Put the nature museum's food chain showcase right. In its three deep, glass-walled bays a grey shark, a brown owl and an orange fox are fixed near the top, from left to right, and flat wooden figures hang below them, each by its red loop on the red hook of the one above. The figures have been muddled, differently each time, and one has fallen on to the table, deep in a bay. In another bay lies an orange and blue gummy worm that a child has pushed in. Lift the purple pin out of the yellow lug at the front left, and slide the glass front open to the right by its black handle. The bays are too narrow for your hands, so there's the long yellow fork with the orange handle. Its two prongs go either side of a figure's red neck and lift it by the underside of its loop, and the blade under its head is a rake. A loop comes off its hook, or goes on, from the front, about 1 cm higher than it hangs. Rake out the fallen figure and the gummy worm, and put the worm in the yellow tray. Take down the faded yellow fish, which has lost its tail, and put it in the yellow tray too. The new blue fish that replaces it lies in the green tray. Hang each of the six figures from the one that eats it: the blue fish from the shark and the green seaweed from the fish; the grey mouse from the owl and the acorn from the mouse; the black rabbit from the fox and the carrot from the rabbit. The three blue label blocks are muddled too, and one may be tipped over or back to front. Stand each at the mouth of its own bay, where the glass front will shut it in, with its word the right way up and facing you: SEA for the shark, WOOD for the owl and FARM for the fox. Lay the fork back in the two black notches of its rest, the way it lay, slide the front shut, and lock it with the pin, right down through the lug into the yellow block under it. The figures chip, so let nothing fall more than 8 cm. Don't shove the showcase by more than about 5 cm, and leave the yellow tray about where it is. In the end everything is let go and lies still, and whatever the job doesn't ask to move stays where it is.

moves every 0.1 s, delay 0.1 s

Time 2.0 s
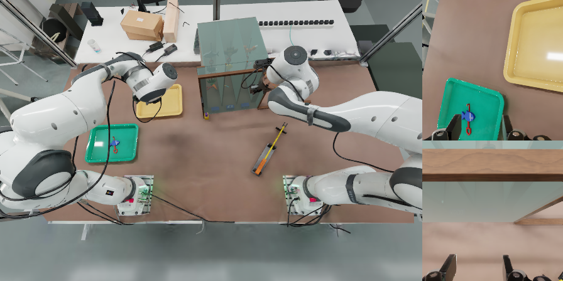C572 R556686374495595530599501514052e629596261 L400696365434575510574562524047e384598267

R479504487511501500500 L527521505512505504500
R473505486512501500500 L532524507514506504500
R479504487510501500500 L527520505511505503500
R476506487510500501500 L530521505511506502500
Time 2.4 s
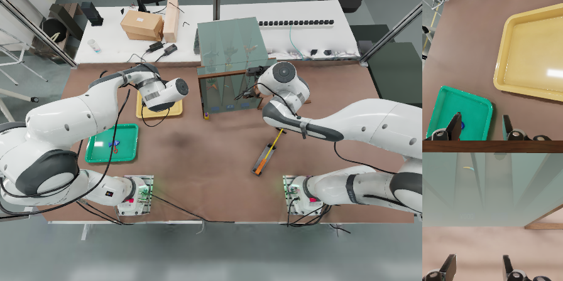C572 R548689370494592538599500514052e627596260 L408703365432570521573562527047e386599269

R474507489510500501500 L532521507512507501500
R469510489511500501500 L536523508513507500500
R475509491509501501500 L530518505510506500500
R484506497505501501500 L532519505510506499500
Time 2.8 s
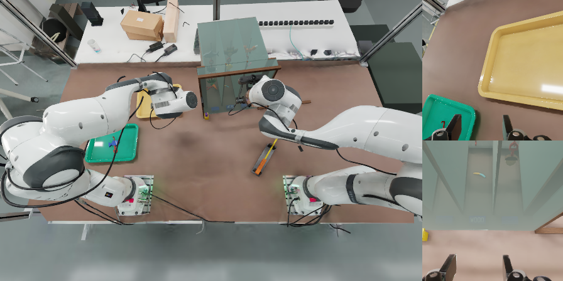C572 R539691365493588546599499515052e626596259 L417710366433567532575560530047e389600273

R494502503503501501500 L535519507511507497500
R500499508 L540521509512507496500
R501498508 L532517507510506497500
R500498506 L534518506509506496500
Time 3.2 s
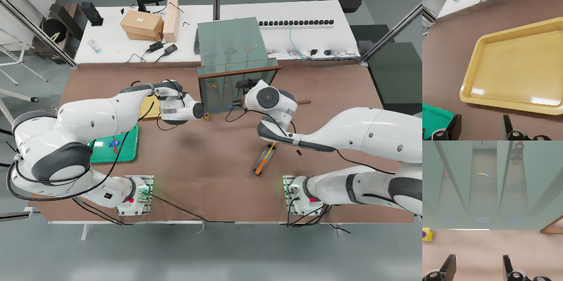C572 R537693364493587548599500515052e625596260 L427716368437566542578555531047e392602277

R499498505 L538518508510507495500
R499499504 L544519509511507493500
R499500502 L536515507509506495500
L539516506508506494500
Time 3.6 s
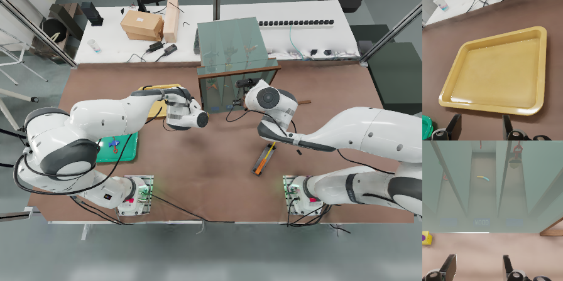C572 R537693365493587550599500514052e625596260 L436722368444565551582548530047e396604281

L542516508508506492500
L547518508509507491500
L538514507507506493500
L540515505507506492500
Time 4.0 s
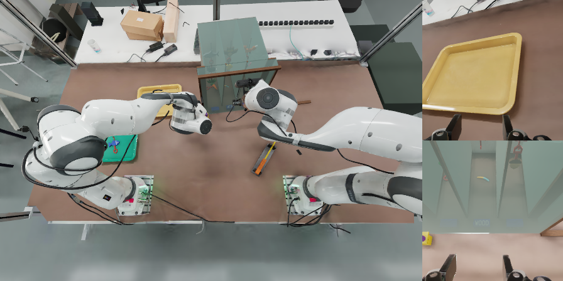C572 R537693365493586550599500514052e625596260 L447728369452565559587540528047e399606284

L544515505507506490500
L549516505508507488500
L540512504507506491500
L541512502506506490500
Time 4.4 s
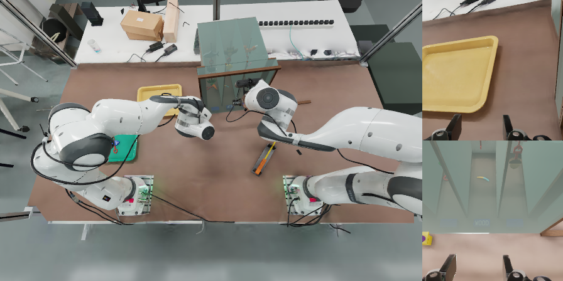C572 R537693365493586550599500514052e625596260 L458733370461565565592530525047e402609287

L545512502506506488500
L548512502506506487500
L539510502505505489500
L536509501504505490500
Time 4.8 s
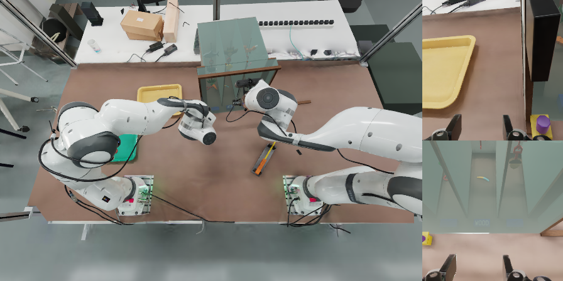C572 R537693365493586550599500514052e625596260 L470737369473565571596517521047e405612290

L532508502504505491500
L530506502504504492500
L527505502503504493500
L524504502503503494500
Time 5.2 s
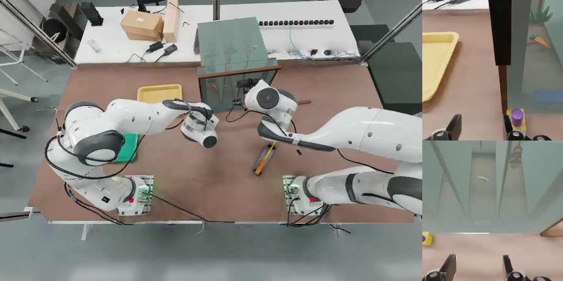C572 R537693365493586550599500514052e625596260 L476739369480565573598510518047e407613291

L521502502503503494500
L519502503503503495500
L518502503503503495500
L517502503502503495500
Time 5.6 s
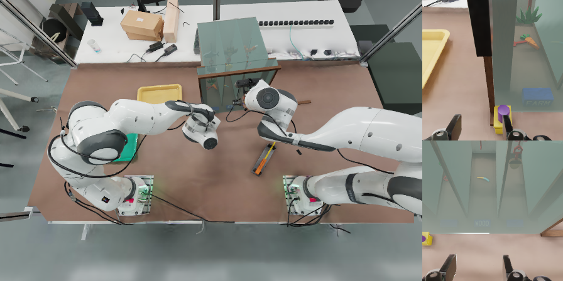C572 R536693365493586550599500514052e625596260 L481741368485565574599505516047e408615292

L517502502502502495500
L514501503502502496500
L512500503502502497500
L510499503502502498500
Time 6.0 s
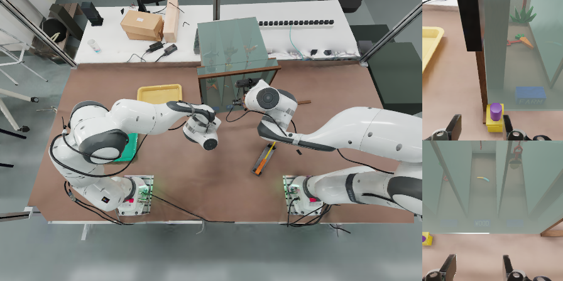C572 R536693365493586550599500514052e625596260 L483742368487565575599502515047e409615293

L509499503502501498500
L509498503
L508499503
L507499503
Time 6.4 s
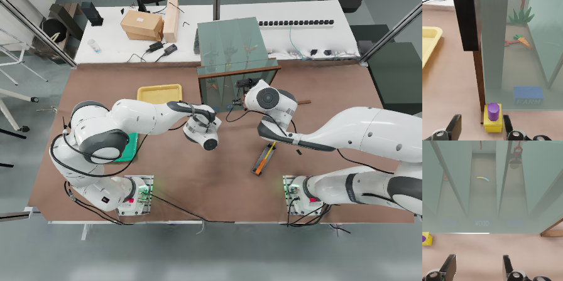C572 R536693365493586550599500514052e625596260 L484741368488565575599501515047e409615293

L504500502
L502500501
hold
hold
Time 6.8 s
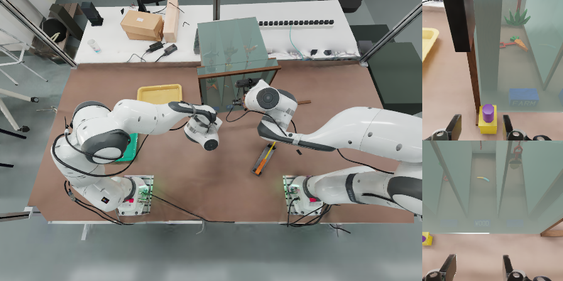C572 R536693365493586550599500514052e625596260 L485741369489564576599500514047e410616293

hold
L500501501
L500503502
L500509506
L501514509
L502520513
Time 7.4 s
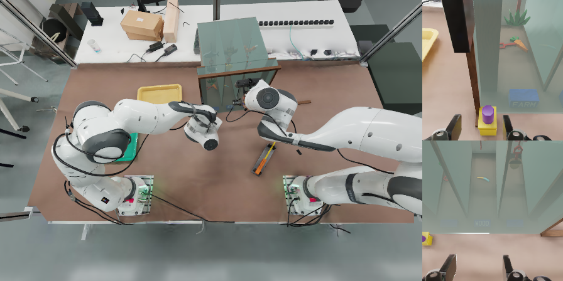C572 R536693365493586550599500514052e625596260 L485742370489564576599500514047e410617294

L502522514
L503520512
L503517511
L503513509
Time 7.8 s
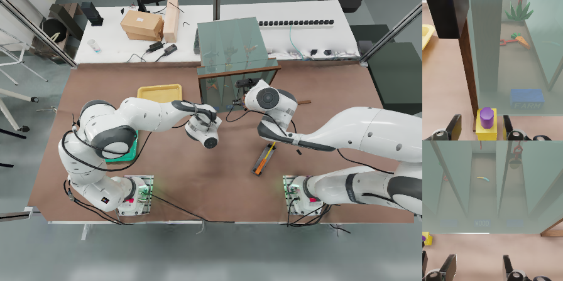C572 R536693365493586550599500514052e625596260 L485748374489564576599500514047e412620298

L503510508
L502507506
L501506506
L501505506
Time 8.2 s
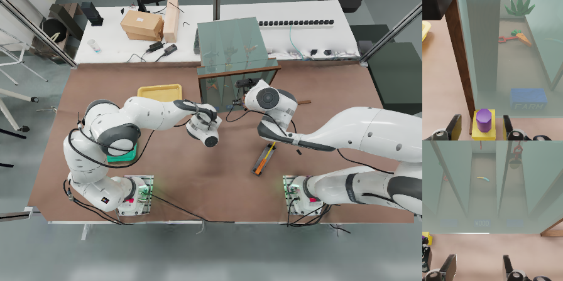C572 R536693365493586550599500514052e625596260 L485751376489564576599500514047e413623300

L500505507
L500505506
L501503504
L501502501
